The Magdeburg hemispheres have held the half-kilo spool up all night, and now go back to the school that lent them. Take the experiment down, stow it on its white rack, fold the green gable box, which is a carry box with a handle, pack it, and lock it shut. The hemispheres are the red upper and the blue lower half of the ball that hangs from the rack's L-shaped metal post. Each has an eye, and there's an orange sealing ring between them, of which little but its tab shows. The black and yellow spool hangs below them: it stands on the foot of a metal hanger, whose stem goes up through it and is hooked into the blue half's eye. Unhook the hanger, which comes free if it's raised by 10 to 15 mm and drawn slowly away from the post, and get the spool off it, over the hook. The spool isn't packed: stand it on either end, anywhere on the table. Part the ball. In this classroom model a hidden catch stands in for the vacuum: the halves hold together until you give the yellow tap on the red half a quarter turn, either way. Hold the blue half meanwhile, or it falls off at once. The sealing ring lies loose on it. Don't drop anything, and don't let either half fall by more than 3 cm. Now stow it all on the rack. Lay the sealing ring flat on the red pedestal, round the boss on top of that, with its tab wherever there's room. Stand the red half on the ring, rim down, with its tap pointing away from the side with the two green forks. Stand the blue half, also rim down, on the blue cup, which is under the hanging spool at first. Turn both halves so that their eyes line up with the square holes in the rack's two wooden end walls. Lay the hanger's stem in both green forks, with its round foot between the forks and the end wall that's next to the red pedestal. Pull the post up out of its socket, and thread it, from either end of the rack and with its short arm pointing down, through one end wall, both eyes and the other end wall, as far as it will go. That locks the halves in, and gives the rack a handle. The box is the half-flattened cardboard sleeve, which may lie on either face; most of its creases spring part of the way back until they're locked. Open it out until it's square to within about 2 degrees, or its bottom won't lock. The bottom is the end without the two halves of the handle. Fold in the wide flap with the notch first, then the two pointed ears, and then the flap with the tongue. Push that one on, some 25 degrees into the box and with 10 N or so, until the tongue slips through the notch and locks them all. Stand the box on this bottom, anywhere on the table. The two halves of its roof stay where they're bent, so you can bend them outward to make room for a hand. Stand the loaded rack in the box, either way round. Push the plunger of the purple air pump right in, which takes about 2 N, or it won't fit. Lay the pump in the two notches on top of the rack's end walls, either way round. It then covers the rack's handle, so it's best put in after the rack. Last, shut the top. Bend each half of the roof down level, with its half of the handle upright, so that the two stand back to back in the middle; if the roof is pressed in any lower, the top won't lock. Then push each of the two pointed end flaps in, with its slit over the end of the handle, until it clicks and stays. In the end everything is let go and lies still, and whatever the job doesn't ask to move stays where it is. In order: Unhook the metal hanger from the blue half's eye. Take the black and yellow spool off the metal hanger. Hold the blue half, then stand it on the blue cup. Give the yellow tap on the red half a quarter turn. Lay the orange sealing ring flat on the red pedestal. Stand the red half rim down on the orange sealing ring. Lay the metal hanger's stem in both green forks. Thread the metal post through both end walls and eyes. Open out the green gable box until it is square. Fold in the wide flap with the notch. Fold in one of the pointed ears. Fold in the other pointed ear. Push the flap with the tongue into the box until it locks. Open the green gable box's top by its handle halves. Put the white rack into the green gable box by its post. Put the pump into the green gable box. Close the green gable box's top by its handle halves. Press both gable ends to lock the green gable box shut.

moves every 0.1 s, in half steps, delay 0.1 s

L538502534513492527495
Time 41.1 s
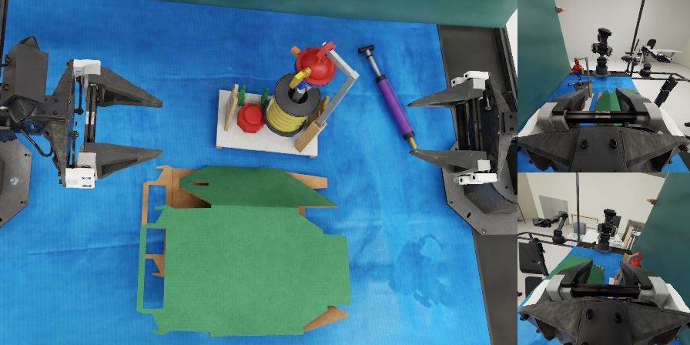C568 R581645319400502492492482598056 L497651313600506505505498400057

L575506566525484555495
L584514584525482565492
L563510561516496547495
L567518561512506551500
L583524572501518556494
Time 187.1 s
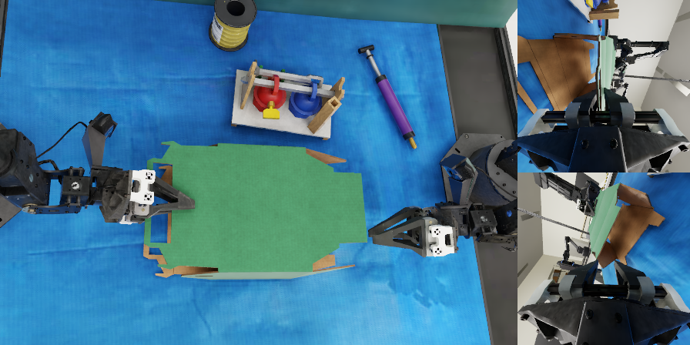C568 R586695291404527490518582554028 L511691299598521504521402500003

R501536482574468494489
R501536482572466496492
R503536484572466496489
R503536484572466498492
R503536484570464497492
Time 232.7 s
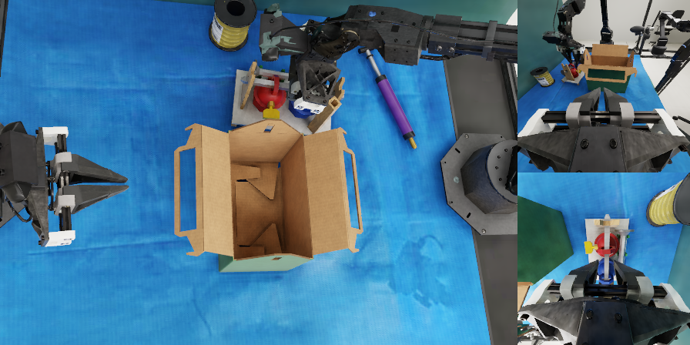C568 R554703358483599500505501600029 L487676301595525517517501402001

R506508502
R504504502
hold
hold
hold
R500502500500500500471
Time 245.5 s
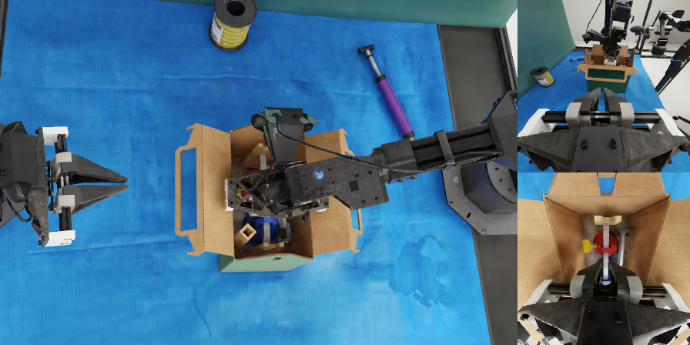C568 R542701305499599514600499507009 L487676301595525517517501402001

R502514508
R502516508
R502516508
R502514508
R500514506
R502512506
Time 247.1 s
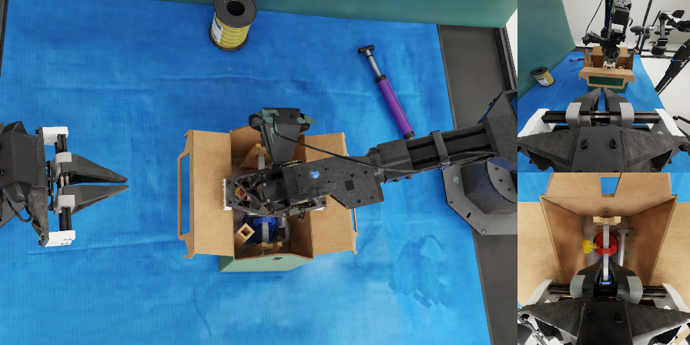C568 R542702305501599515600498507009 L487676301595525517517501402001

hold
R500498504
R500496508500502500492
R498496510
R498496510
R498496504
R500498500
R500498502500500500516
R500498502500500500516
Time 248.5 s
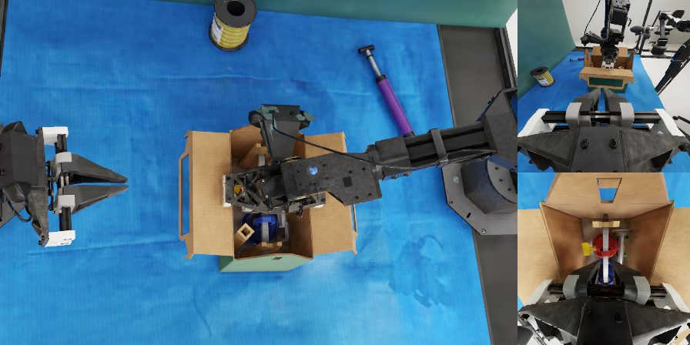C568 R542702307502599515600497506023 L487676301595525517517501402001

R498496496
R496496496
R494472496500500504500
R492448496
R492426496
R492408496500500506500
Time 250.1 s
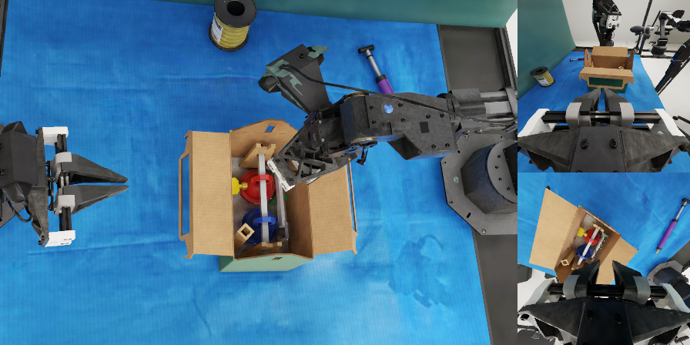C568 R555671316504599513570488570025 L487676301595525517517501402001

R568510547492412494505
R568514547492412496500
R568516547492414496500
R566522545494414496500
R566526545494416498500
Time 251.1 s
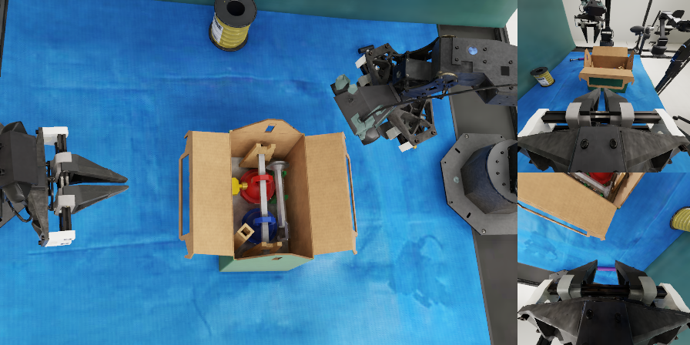C568 R583679339498600507439493579036 L487676301595525517517501402001

R566548543498426496500
R568552541498428496500
R568558541498430496500
R566560539498430494500
R566564539498434492506
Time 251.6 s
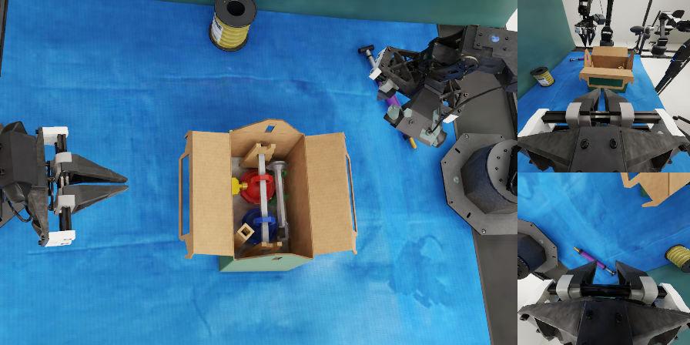C568 R597689350496600506404494528037 L487676301595525517517501402001

R566566539496436492506
R568570539494436490505
R570572539493438490500
R568576537489440487500
R568580537487442487500
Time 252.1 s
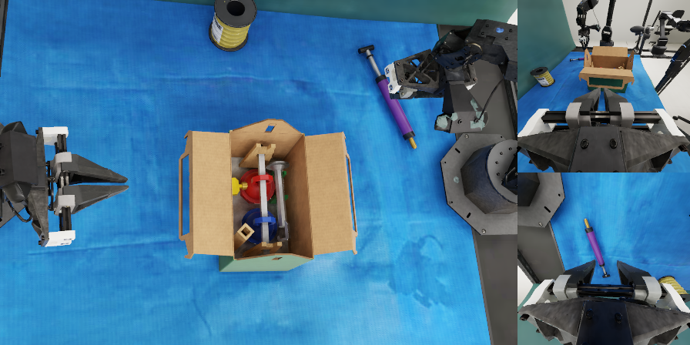C568 R610701361499600504404500473043 L487676301595525517517501402001

R543554522490466492500
R518528507494488498500
R504514492
R505514488494500498500
R507514488494502496500
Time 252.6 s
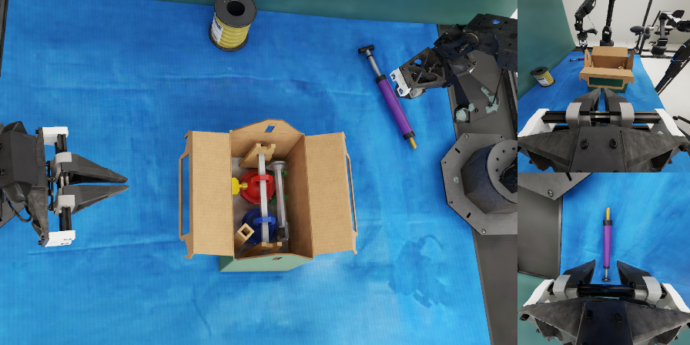C568 R615706366499600502409500458043 L487676301595525517517501402001

R507514488
R507514488
R506512490
R504510490
R504508492
R502504494
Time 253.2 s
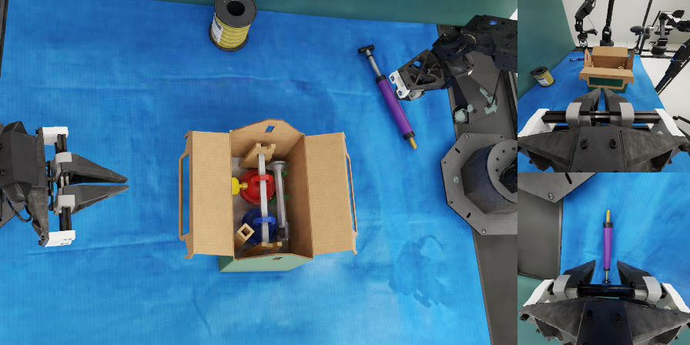C568 R615707365501600500409501459043 L487676301595525517517501402001

R502502496
hold
hold
R500526494
R500548490498498498500
R498540494
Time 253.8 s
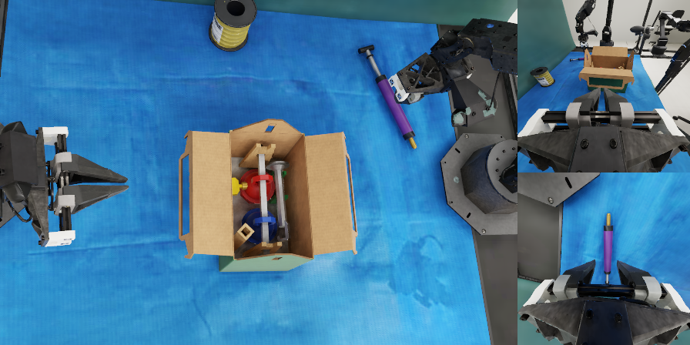C568 R616711363502600499409502459043 L487676301595525517517501402001

R498538496
R496536500
R498532500
R498528502
R498524502
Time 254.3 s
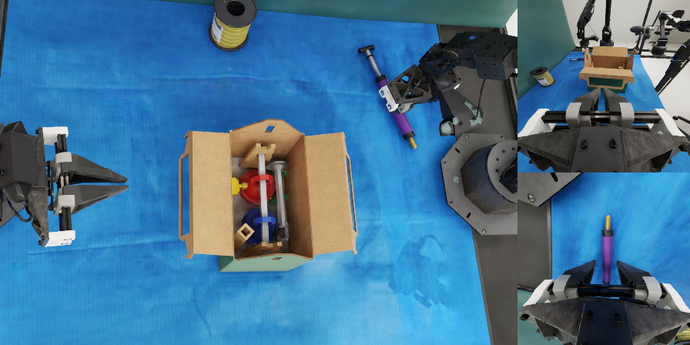C568 R616719363503600499409502459043 L487676301595525517517501402001

R498520502
R500518502
R500516502502502502500
R496508506
R494500508502502502500
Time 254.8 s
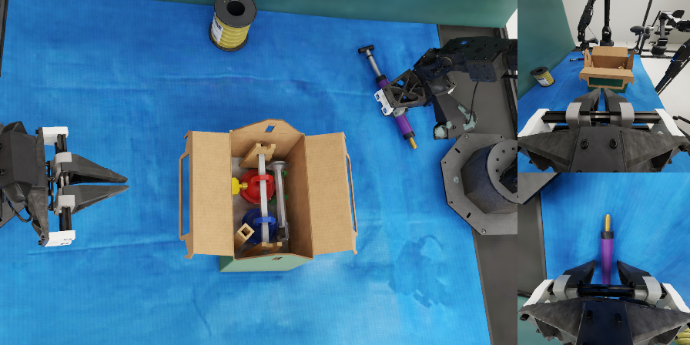C568 R615723363502600499409502459043 L487676301595525517517501402001

R494496508
R492496510
R492496510
R494496508
R494496508
R494496508
R494496508
R496496506
R498498504
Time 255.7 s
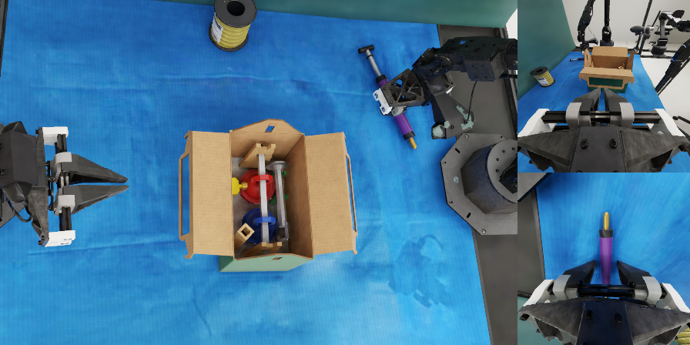C568 R615723364502600499409501459043 L487676301595525517517501402001

hold
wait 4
R500498500500500500460
R500500500500498500460
R500500500500498500471
R500500500500500500480
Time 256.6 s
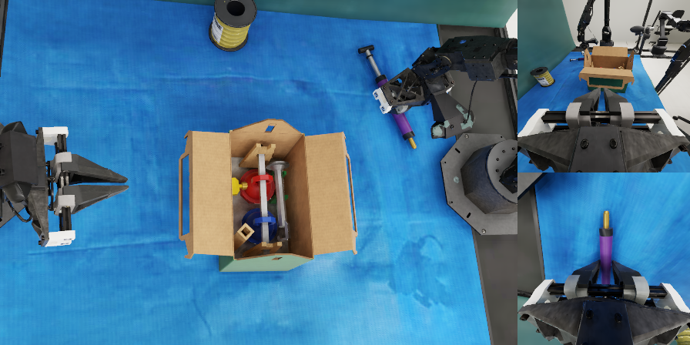C568 R615723364501600500409501459021 L487676301595525517517501402001

R500500500500500500480
R500500500500500500480
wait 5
R496462506502500502490
R489424511
R484408507498506506490
R484412501492512508490
R468430490479524513490
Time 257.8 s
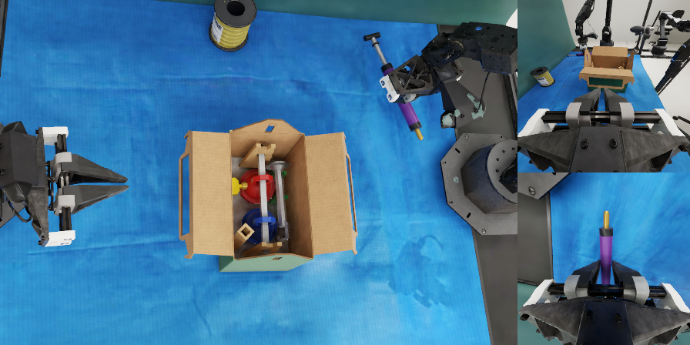C568 R612709365499600499408498462021 L487676301595525517517501402001

R453442486467536518490
R433456479453548526490
R423462476444554531490
R415468474436556531490
R411468474432556531490
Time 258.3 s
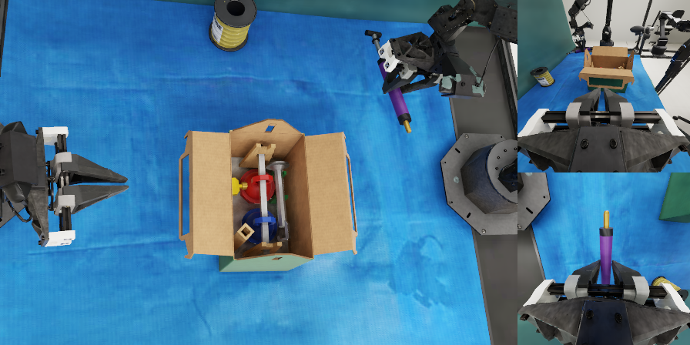C568 R599699360475592469403474499021 L487676301595525517517501402001

R409466474428552531490
R409464474424550530490
R414466466421546528490
R416470460419544526490
R414468464421540524490
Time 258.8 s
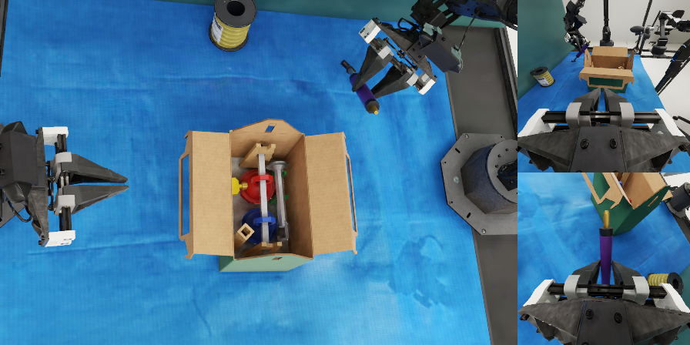C568 R580692353442557441419468549021 L487676301595525517517501402001

R415466468421536524490
R413462468423532524490
R413462468427530522490
R423472472439526519490
R435480477449520518490
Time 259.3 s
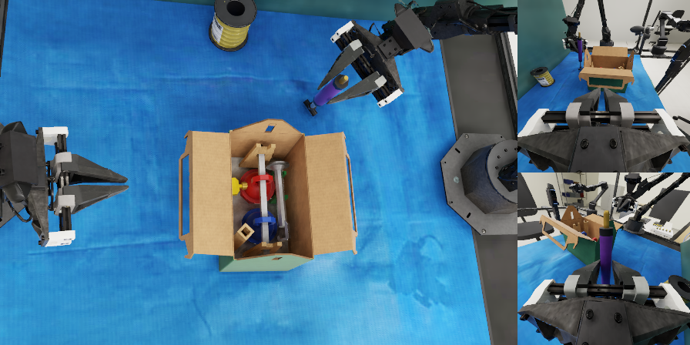C568 R562685348421512440438490578021 L487676301595525517517501402001

R459500488467512512490
R476514497486506507490
R490522504496504504490
R494520504
R496520502
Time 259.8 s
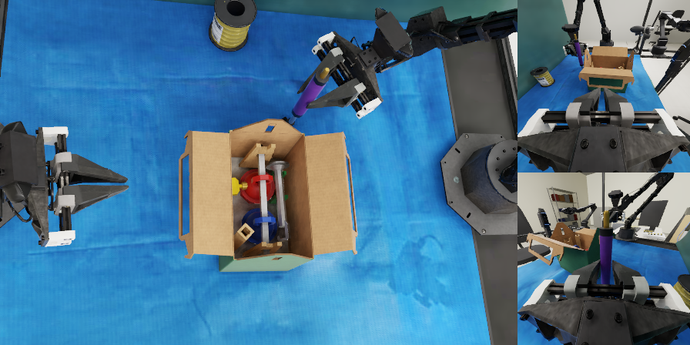C568 R557688347418501443443498582021 L487676301595525517517501402001

R496522500
R496524500
R496522500
R498522498
R498522498
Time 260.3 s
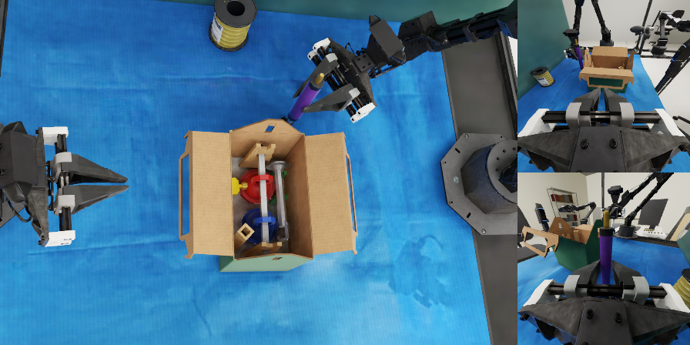C568 R556694347417501444444498583021 L487676301595525517517501402001

R498522498
R498522498
R498522498
R498522498
R500514496
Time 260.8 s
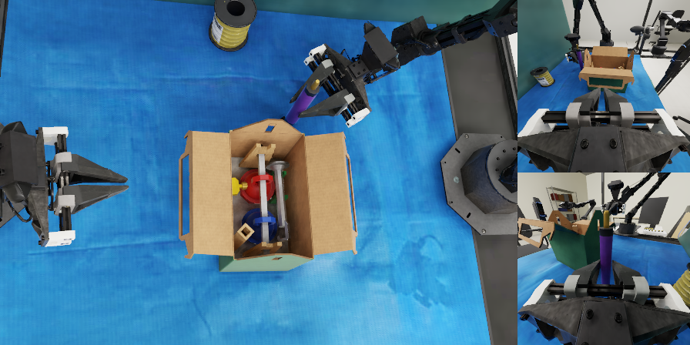C568 R556699347417501444444498583021 L487676301595525517517501402001

R502506494
R502506494
R502504494
R502506494
R502506494
R502504494
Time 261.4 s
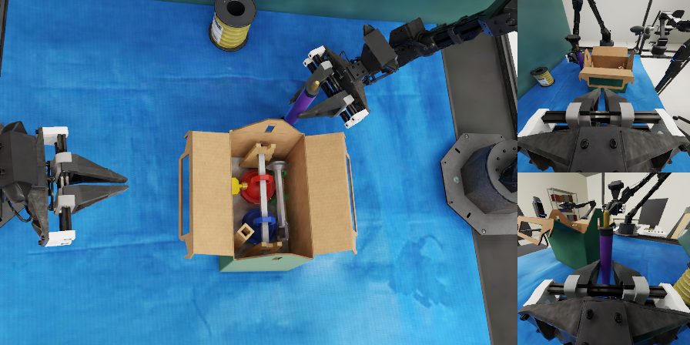C568 R556699347417499444444497583021 L487676301595525517517501402001

R502504494
R500504496
R502504496
R502502496
R502504496
R500504496
R500502496
R500502496
R500504496
R502504496
R500502496
R500502496
R500458494498498498490
R500414490500494498490
R489376483512476505490
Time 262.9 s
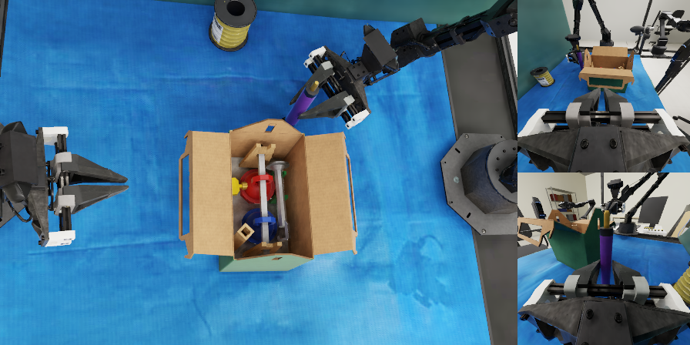C568 R557696346418501443443500582021 L487676301595525517517501402001

R477362477523462511490
R472372463536444510490
R474382449544432506490
R479396441552428501490
R481404437560430497490
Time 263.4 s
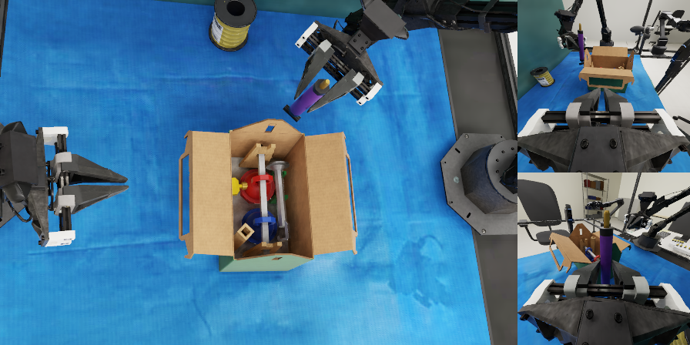C568 R552674337448519417415485550021 L487676301595525517517501402001

R481416437566438493490
R481420439571444491490
R479430441575454490490
R479436443575462490490
R479444443577474490490
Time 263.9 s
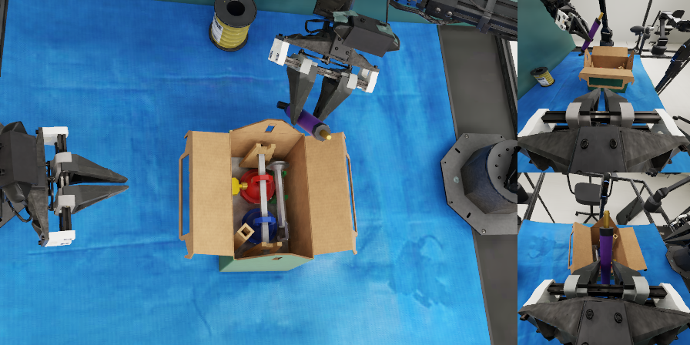C568 R548665323489566425401485501021 L487676301595525517517501402001

R479452443575480492490
R477464447574490494490
R475472447572496496490
R476486451570504497490
R478494451566508499490
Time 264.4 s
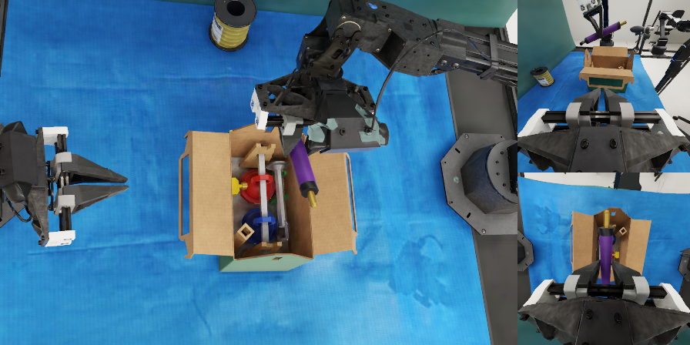C568 R544663310503596473401500487021 L487676301595525517517501402001

R486516465554508501490
R493532478540508500490
R494536494522506503490
R494538506510506506490
R492516510502506508490
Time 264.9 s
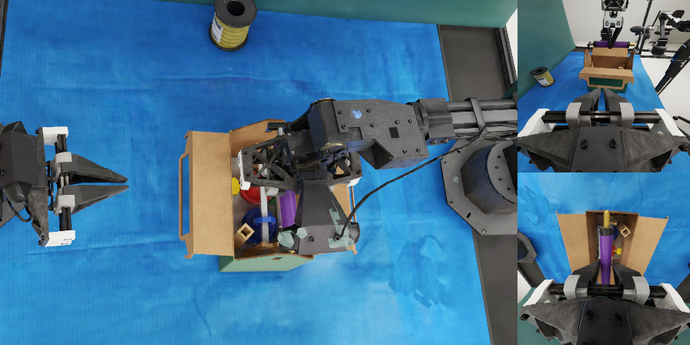C568 R543673303506600500401506489021 L487676301595525517517501402001

R491490512500506508490
R494476510500506506490
R496476508500506506490
R494476510500506506490
R494476508500504506490
